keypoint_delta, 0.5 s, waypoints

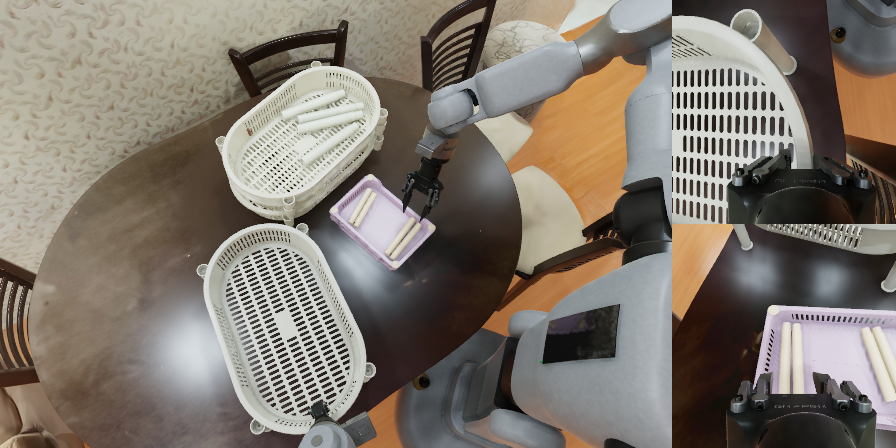R 200 957 481, -18 89 -42, -78 13 61, 48. L -26 1023 15, -4 96 27, 42 26 -87, 11. Camera 1107, 0 90 43, 100 0 0

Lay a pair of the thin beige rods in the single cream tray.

R501502500505499497498501502 L501501502494498510504503490
